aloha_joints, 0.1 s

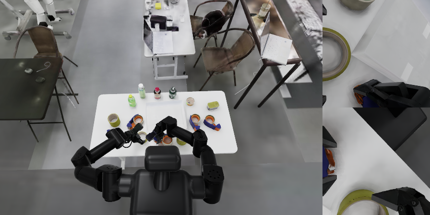R joints -56 -6 87 -55 10 0 67, 397 69 44, -24 23 -94, 68 73 0, 44. L joints -31 55 -60 -104 45 39 -8, 424 183 64, 37 -45 -82, -78 -63 0, 107. Camera -100 -17 1474, 49 3 -87, 3 -100 -2
[-0.543, 0.962, -1.050, -1.811, 0.794, 0.677, -0.148, 1.00, -0.983, -0.104, 1.519, -0.951, 0.172, -0.007, 1.172, 0.41]

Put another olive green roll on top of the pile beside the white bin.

[-0.543, 0.962, -1.050, -1.811, 0.794, 0.677, -0.148, 1.00, -0.976, -0.092, 1.524, -0.921, 0.172, -0.024, 1.166, 0.00]
